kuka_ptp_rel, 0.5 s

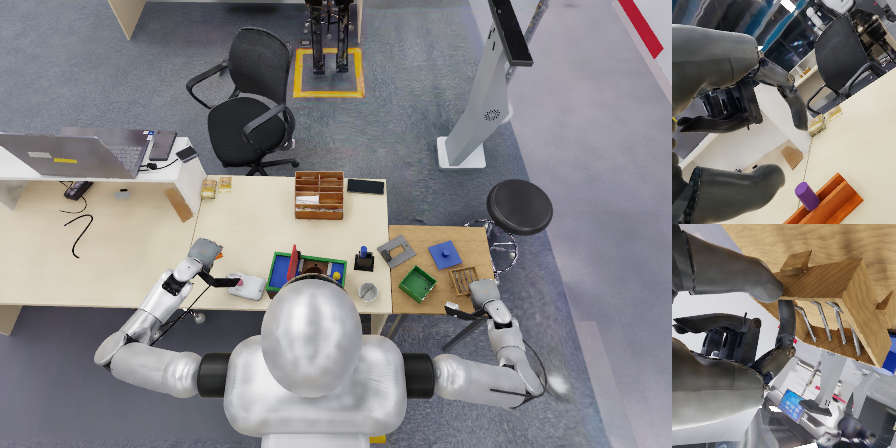R joints 3 -52 15 -65 52 -17 -16, 346 -536 54, 23 -22 -95, 96 22 19, 2, tips 41 135 91, 40 141 113, 15 109 55, -1 115 59, -24 114 57. L joints -21 57 -34 -97 -55 -15 -2, 429 384 166, 36 26 -90, -86 47 -21, 38, tips 43 -118 96, 45 -153 129, 17 -105 64, 1 -110 63, -23 -110 63. Camera -118 -38 1402, 48 0 -88, 1 -100 0

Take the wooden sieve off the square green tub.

R: PTP_REL {A1 -2.69, A2 2.74, A3 1.51, A4 5.56, A5 1.49, A6 -2.93, A7 -1.71}
R: GRIP(0.0)
L: GRIP(40.1)
